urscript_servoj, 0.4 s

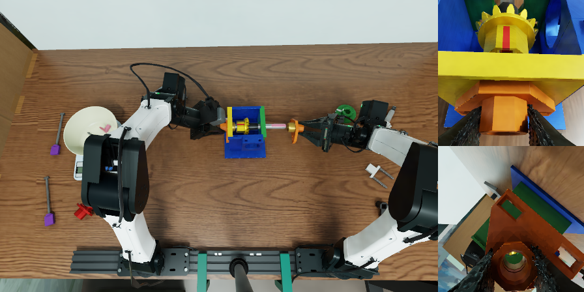R joints -14 111 56 -14 -66 64, 382 -192 88, 38 85 -37, -72 1 -69, 27. L joints -9 117 79 -39 52 74, 386 58 96, 2 -80 -60, -100 -3 0, 27. Camera 68 33 799, 34 4 -94, 0 -100 -4
servoj([-0.2409, 1.9407, 0.9784, -0.2531, -1.1554, 1.1094]) # right
rq_move(181) # right
servoj([-0.1577, 2.0386, 1.3759, -0.6818, 0.9115, 1.2923]) # left
rq_move(181) # left

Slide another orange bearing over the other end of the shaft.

servoj([-0.2400, 1.9660, 0.9989, -0.2464, -1.1584, 1.1101]) # right
rq_move(255) # right
rq_move(255) # left
